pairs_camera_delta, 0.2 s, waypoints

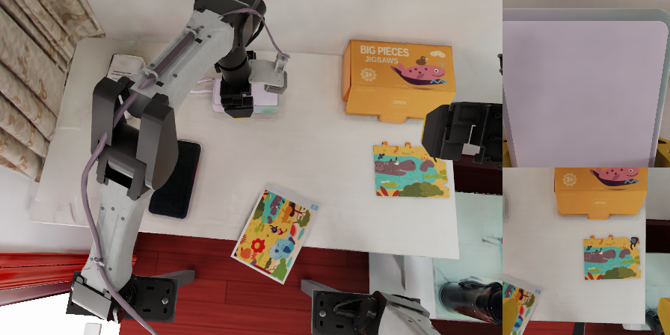R 285 -47 414, 2 -22 97, 100 6 -1, 94. L -15 -161 733, 16 32 93, -3 95 -32, 72. Camera 698, 0 -26 -97

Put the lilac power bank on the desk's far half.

R: position x=+0 y=+0 z=+0 rotation rx=+0.1 ry=+0.0 rz=+0.0 | L: position x=+14 y=+0 z=+8 rotation rx=+1.8 ry=+2.7 rz=+1.9 grip=-11
